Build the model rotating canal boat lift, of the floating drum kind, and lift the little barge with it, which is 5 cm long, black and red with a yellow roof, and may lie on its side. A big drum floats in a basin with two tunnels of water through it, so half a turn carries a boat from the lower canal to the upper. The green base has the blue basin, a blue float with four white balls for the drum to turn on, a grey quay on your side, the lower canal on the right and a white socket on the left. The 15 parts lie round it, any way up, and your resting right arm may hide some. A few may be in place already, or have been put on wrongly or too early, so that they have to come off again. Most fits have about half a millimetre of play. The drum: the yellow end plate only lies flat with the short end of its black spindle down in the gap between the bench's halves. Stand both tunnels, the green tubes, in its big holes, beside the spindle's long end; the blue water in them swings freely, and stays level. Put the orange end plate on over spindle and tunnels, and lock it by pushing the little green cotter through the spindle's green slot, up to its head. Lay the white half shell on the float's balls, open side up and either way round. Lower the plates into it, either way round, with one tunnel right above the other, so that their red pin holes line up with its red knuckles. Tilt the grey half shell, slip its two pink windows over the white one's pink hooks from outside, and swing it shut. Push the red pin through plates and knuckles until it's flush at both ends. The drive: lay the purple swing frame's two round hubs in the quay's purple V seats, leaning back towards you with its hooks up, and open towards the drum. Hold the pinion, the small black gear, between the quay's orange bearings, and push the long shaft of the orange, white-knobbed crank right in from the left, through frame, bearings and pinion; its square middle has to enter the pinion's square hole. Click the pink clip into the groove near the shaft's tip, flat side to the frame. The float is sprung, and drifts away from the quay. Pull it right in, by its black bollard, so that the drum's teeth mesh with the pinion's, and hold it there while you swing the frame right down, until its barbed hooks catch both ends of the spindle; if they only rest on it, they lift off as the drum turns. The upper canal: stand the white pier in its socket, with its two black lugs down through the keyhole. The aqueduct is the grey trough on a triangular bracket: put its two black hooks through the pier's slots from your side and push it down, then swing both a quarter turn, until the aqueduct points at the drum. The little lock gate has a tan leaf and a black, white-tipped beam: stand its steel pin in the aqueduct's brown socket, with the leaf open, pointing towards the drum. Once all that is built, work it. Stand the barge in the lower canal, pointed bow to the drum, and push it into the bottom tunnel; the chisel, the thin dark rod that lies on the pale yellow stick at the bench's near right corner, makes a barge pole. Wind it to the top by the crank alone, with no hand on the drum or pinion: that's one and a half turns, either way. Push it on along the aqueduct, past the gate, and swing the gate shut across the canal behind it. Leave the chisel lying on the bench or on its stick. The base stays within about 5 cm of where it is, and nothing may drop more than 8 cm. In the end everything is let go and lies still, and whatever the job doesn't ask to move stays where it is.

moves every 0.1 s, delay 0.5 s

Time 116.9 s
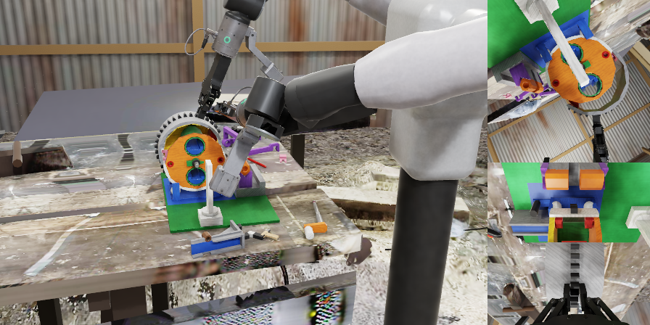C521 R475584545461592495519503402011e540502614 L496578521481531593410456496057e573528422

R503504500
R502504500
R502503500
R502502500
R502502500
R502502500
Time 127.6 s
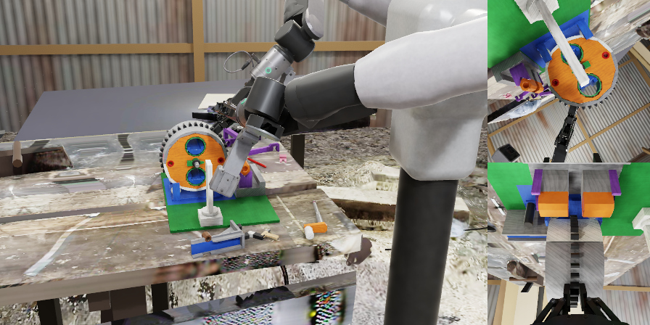C521 R483592546431572489519503402011e541506623 L496578521481531593410456496057e573528422

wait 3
R507492501 L502497492
R515484503 L504495485
R518478503 L502493484
R518478503 L502494486
R516483505498506496500 L501496489
R514488507496512492500 L500496491
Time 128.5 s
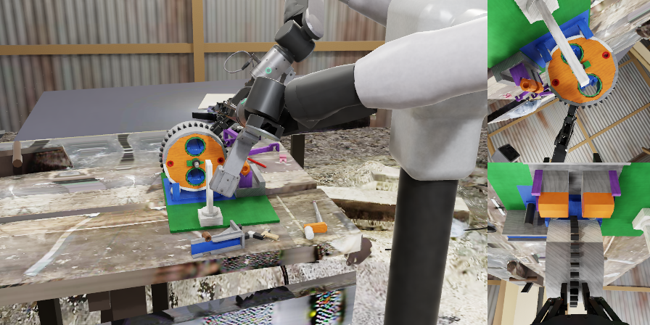C521 R483592547432572489519503402017e541506623 L496578521481531593410456496057e573528422

R510493511495514491500 L500497494
R509497516495515491500e509489504 L500498495
R508503523496515491500e511489506 L500499497
R505505526497515492500
R506512530496516491504
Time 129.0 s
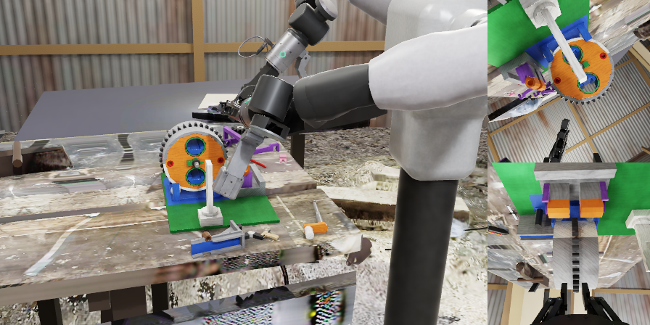C521 R493585549435575492513501401017e545502627 L497576514481531593410456496057e577529420

R506516532495515490500
R507521536496515490500e511505519
R506524537496516490500e511505517
R504524537496516490500
R503526537496516490500
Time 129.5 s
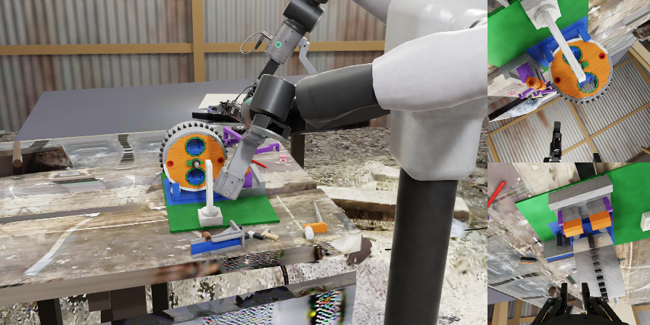C521 R498586559448585502487494401018e549500631 L498575513481531593410456496057e579529420

R504529535496516490500
R504530533495516489500
R503530531495516489500
R502530529496516490500
R502525521497513491500
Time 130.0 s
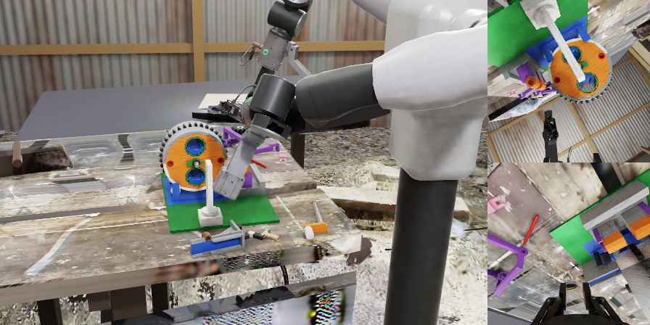C521 R502597577465594507460491409021e553505640 L498575513481531593410456496057e579529420

R502519514498510493500e499518506
R500515510498508495500e499517506
R501514509498508495500
R501514507498508495500
R500513505498508494500
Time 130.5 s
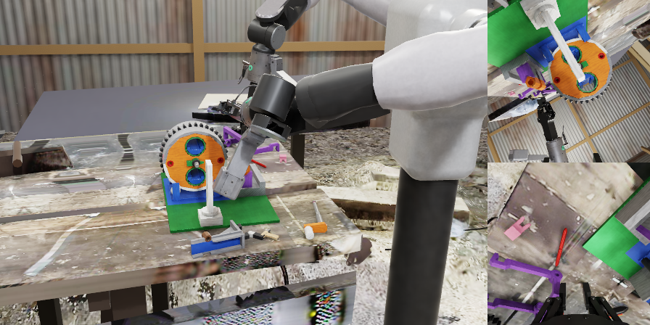C521 R504611591485599506436495423021e556513647 L498575513481531593410456496057e579529420

R499511504498507495500
R499509503498506497500
R500507502499504498500
R499504502499503498500
R499502501
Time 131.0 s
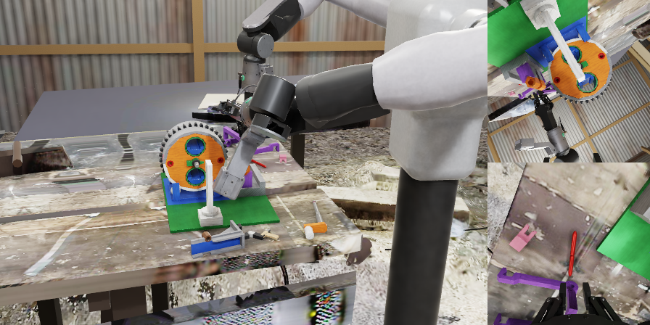C521 R505618596495600504425499434021e555519649 L498575513481531593410456496057e579529420

hold
hold
hold
hold
R499506500501500501500
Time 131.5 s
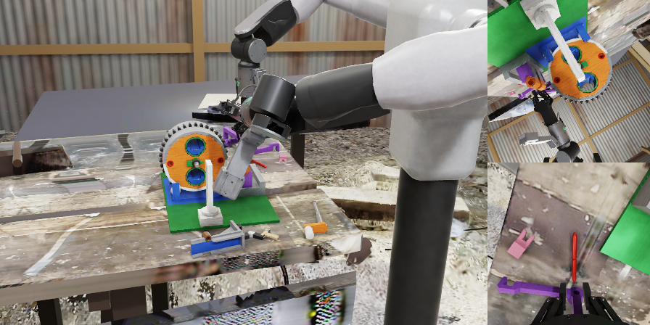C521 R505622597501600501420501440021e554521648 L498575513481531593410456496057e579529420

R498511501502500502500
R499512502
R501511501
R500509501
R500508501
R500508501
R500508501e499509501
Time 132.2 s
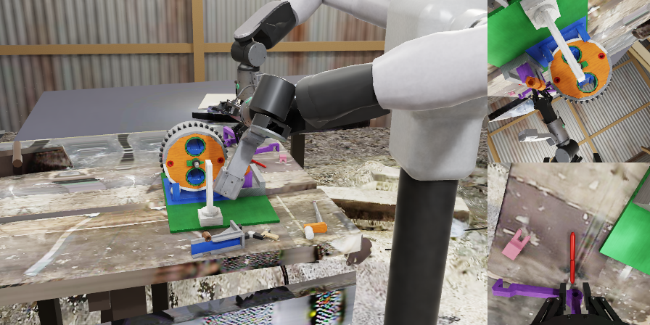C521 R504624597499600503420501440021e553522648 L498575513481531593410456496057e579529420

R500505502e500508502
R501504501500500500487
R500504501500500500487
R499502500500500500483
R499501500500500500491
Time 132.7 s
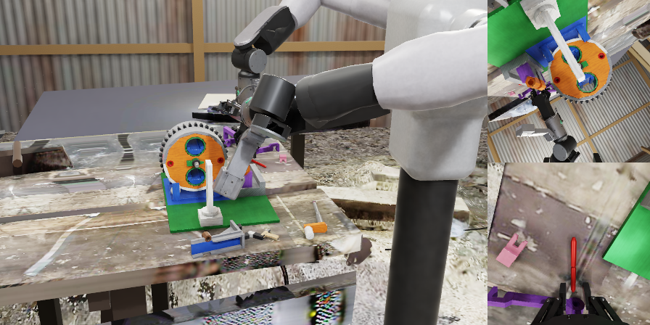C521 R504628597499600503420501440021e552523647 L498575513481531593410456496057e579529420

R500500500500500500495
R500500500500500500495
R500500500500500500495
hold
hold
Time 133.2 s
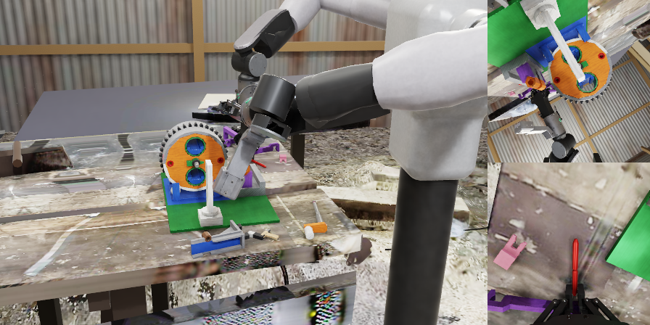C521 R504630598499600503420501440006e552525647 L498575513481531593410456496057e579529420

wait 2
R500489500
R500478500
R496459498498502507494
R493447497497505514494
R488441496496507518494
R485442494495507518494
R478445492494508517494
R473448490494508517494
R470464486494509514494
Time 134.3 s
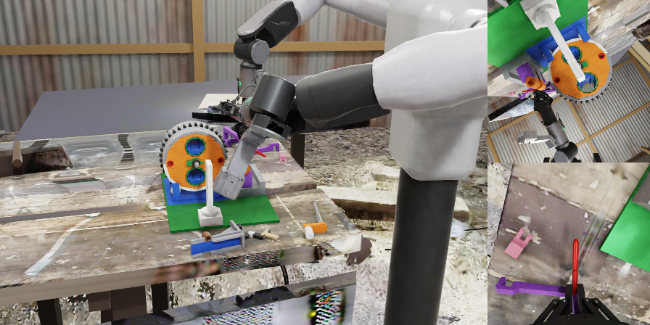C521 R504619598494600502419497442006e556522650 L498575513481531593410456496057e579529420

R469478483494509510494
R472488485495507507494
R476505485496507503494
R480520483496508500494
R483528482496508498494
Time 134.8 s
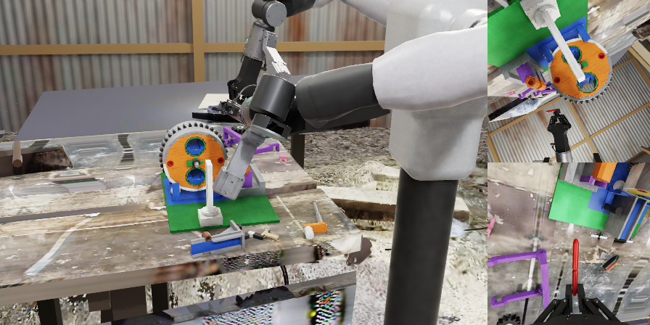C521 R494594594466594497416468455006e566519656 L498575513481531593410456496057e579529420

R489529484497506497494
R495528487499505497494
R498524489499504498494
R499519491499503498494e489514493
R499516494499503498494e492513495
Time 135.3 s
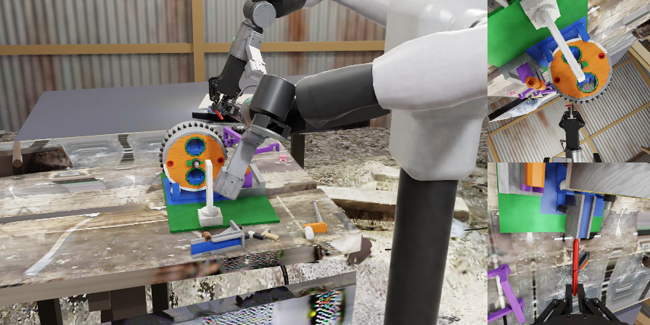C521 R481594586458590494414458471006e558518651 L498575513481531593410456496057e579529420

R500512495
R501506494
R501501493
R500500492
R501500492
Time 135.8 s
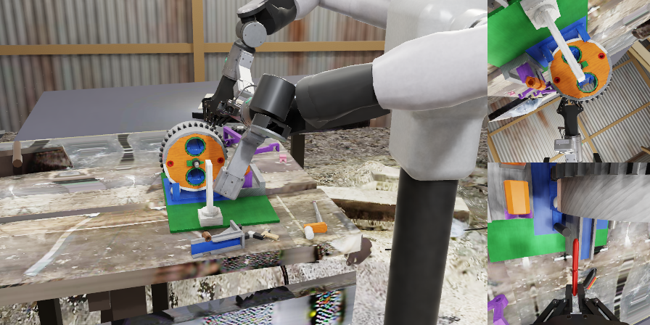C521 R478605580461592495410460480006e550523645 L498575513481531593410456496057e579529420

R501500493
R501500493
R501500495
R500500497
hold
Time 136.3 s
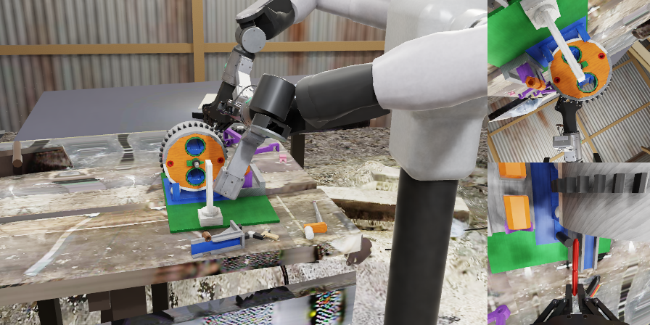C521 R479607577461592495410461481006e548525643 L498575513481531593410456496057e579529420

hold
hold
hold
R501500497
R501500495501501500494
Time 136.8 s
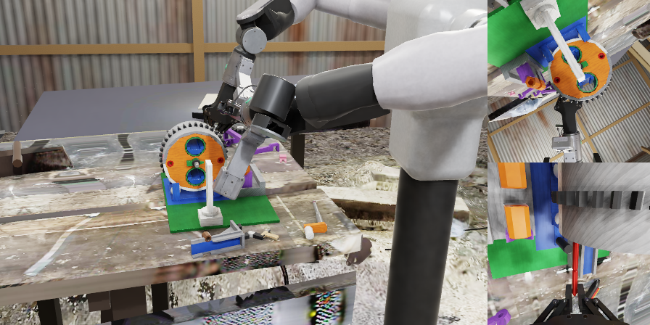C521 R479607575461592495410461481006e547525642 L498575513481531593410456496057e579529420

R502501494
R502500493
R501500493
R501500493
R501500495
R500499496
hold
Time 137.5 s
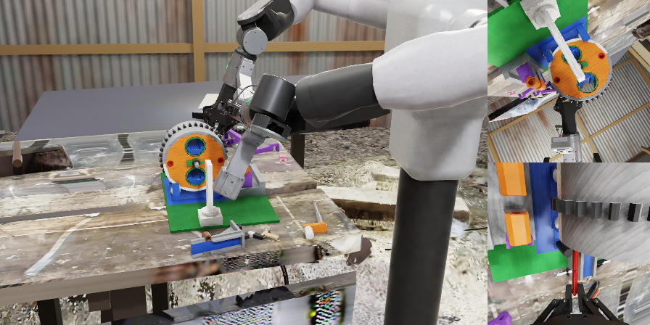C521 R479607573461592496410461481006e546525641 L498575513481531593410456496057e579529420

hold
hold
R500500495500500501494
R501501491500500502494
R502501488
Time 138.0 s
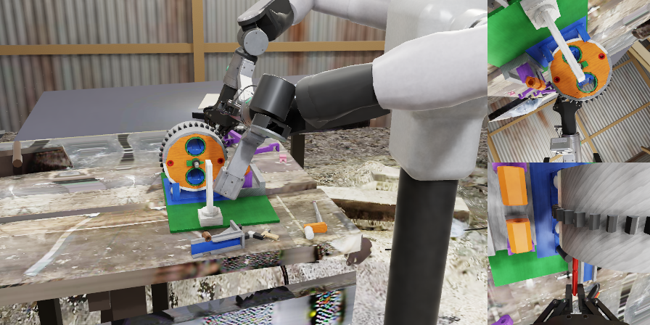C521 R480608571461592496410461481006e544525639 L498575513481531593410456496057e579529420

R502500486
R503500487
R502500488
R502500489
R502500491
R501501493
R501501493
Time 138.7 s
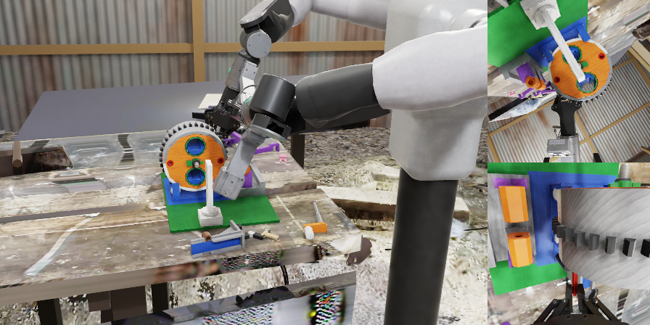C521 R481608567460592496410460481006e543526637 L498575513481531593410456496057e579529420

R501500493
R501500493
R501500495
R500500497
hold
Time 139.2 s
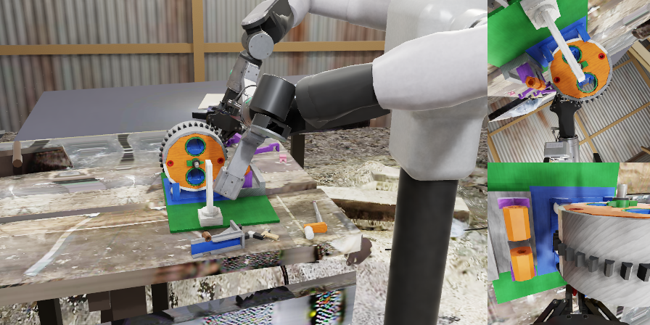C521 R482608562460592496410460481006e541526634 L498575513481531593410456496057e579529420

hold
hold
R500500500500500501514
R500500500500500501506
hold
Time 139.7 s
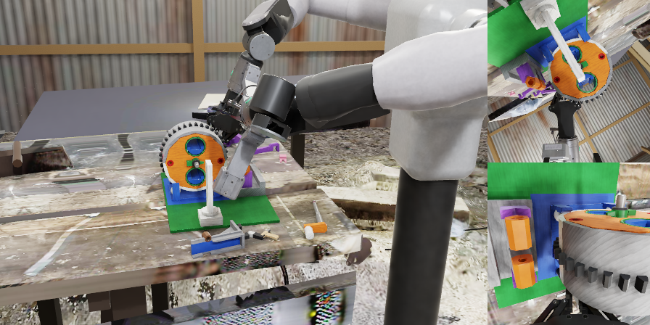C521 R482608560460592496410460481006e540527633 L498575513481531593410456496057e579529420

hold
hold
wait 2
R498500510
R496499520
R497500516494498496488
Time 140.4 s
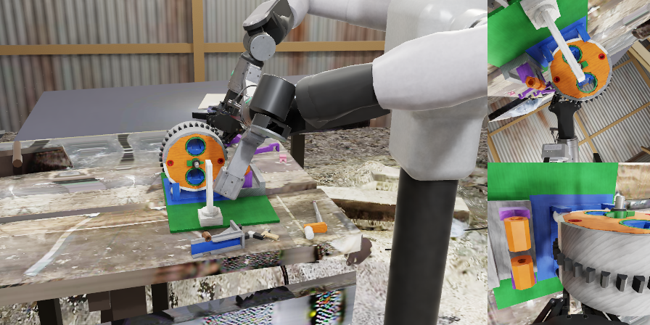C521 R482608560459591496411459481011e540527633 L498575513481531593410456496057e579529420

R500502506488495493488
R500502503485495492495
R501503503485495492500
R500502500492498495500
R500502497
R502500491
R502500490
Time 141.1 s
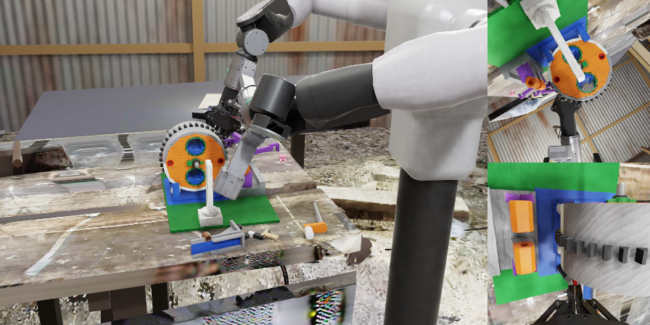C521 R482608564465592483409462480000e545528640 L498575513481531593410456496057e579529420

R502500490
R503500489
R503500489
R503500489
R502500493
